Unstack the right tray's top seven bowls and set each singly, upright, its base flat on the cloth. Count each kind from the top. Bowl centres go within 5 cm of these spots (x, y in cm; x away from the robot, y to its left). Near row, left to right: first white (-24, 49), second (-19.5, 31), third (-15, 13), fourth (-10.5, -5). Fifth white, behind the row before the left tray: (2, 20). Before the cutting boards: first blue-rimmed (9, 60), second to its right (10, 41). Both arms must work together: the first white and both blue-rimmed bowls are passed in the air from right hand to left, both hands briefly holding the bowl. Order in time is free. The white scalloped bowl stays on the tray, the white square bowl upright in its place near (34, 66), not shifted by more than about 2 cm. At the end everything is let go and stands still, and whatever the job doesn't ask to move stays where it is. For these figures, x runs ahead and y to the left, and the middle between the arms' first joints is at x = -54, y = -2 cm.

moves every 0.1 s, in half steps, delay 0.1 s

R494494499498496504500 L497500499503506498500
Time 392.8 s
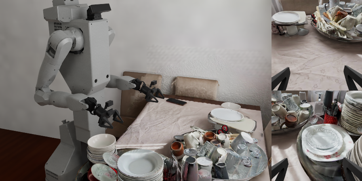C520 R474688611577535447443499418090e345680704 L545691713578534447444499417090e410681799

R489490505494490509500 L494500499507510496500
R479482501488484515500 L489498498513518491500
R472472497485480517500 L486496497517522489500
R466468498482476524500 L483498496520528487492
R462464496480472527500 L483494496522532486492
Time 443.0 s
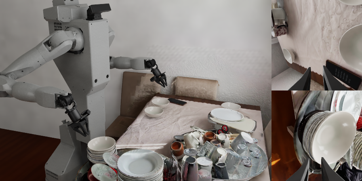C520 R435693585551584480577445468020e308644640 L559690780554576464437565544020e432661844

R519540488e527530497
R517530486e526530500
R514518489
R507510496
R500508500
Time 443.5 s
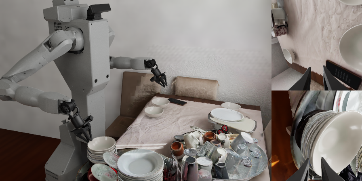C520 R438699583551584480577445468020e312648639 L559690780554576464437565544020e432661844

hold
R498504501
hold
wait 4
R500500500501500502495
R502500499501500502495
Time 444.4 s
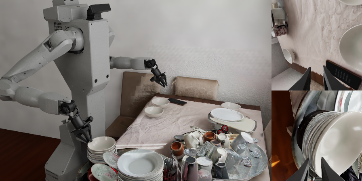C520 R438699583551584480577445468018e312648639 L559690780554576464437565544020e432661844

R502500499500502500483
R502498499500502500486
hold
hold
hold
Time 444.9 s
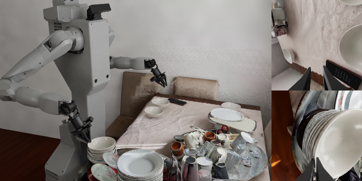C520 R438700582550584480577446467004e312648639 L559690780554576464437565544020e432661844

R502484503
R504468502
R504448502
R512432504
R515428502497498495497
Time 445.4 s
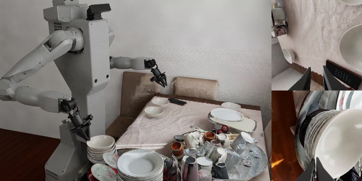C520 R437694584547586482579449466004e312648638 L559690780554576464437565544020e432661844

R514434496497498495497
R511448495
R511462495e505504497
R511476498e506506501
R511480495497502495497
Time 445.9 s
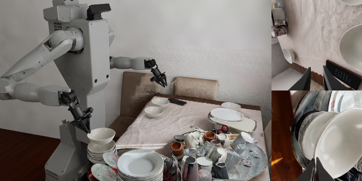C520 R438686584547586482580449467004e312646636 L559690780554576464437565544020e432661844

R510482496497502495497
R510484496497500495497
R508484495497500495497
R508484495
R508486495
R508486495
R508484495497500495497
R508484495
R508486495
R508486495
R510484496
R507486496
R507486496
R508484495
R510484496
R510484496
R508484495
R508484495
R508486495
R508486495
R508484495
R510484496
R508486495
R518486513498496494497
R528484529500492496497
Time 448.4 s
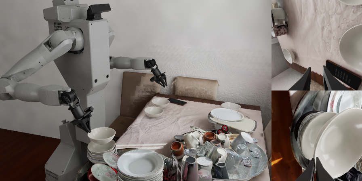C520 R438686584548586482579449467004e313647636 L559690780554576464437565544020e432661844

R544484555498486497497
R554482565498482497497
R563482581495476496497
R572484590495474496497
R577488598497472495497
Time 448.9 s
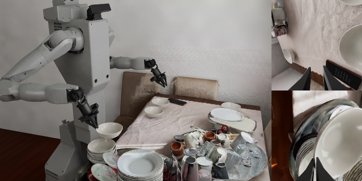C520 R449688604549587492585451480004e317648632 L559690780554576464437565544020e432661844

R575488592497472495497
R551486553497484495497
R550484541496486493497
R541490531494490494497e534510478
R549498559500484496497e545522481
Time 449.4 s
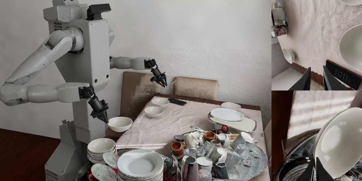C520 R461690622549587500587451496004e326651625 L559690780554576464437565544020e432661844

R540494543500486496497
R555492548498484494497
R546492535497490495497
R556500562500484496497
R544496546501488494497
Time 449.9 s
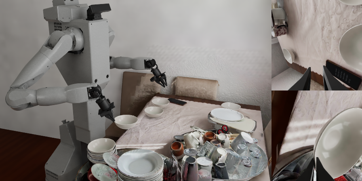C520 R468694636546588506588453507004e337658625 L559690780554576464437565544020e432661844

R558498560500482493497
R570502579498478494497
R583510604501472494497
R589506614505472492497
R585506607501472494497
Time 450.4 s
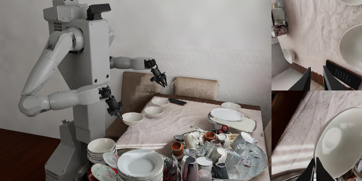C520 R481701660542589518585454526004e353670630 L559690780554576464437565544020e432661844

R585506600501474494497
R586510602504474495497
R584518605504474495497
R574540593502476496497
R563556581502480496497
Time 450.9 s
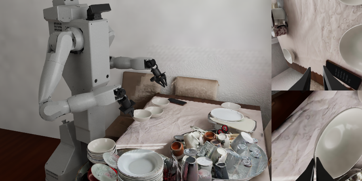C520 R496709682537589526578455544004e372679638 L559690780554576464437565544020e432661844

R543566549502488496497
R529566527502494496497
R516552511
R509542504
R510520508
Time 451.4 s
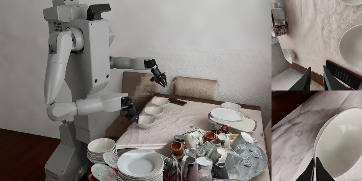C520 R503726691535589529573454550004e380682644 L559690780554576464437565544020e432661844

R507514507
R505508504
R503504501
R503502498
R504502500
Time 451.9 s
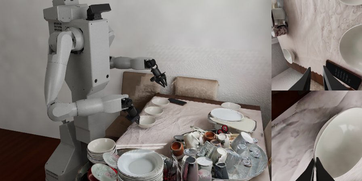C520 R504726691537588530573452549004e380683645 L559690780554576464437565544020e432661844

R503502501
R503504501
R502504499
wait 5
R502502499500502500518
R502502499500502500518
R502502499500500500514
hold
R500496500
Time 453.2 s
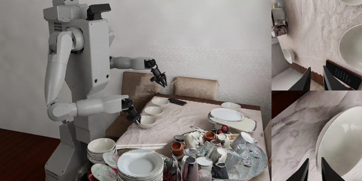C520 R505727691537588530573452549020e380683645 L559690780554576464437565544020e432661844

R500496500
R501494502
R492478495
R484460489
R472440478500502500500
R462430460500506500500
R444434431499518498500
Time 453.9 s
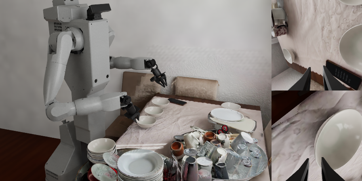C520 R501718688537588530573452548020e374681642 L559690780554576464437565544020e432661844

R429444415499526498500
R411462402498534501500
R408470400498536501500
R406470401500536500500
R407470403500536500500
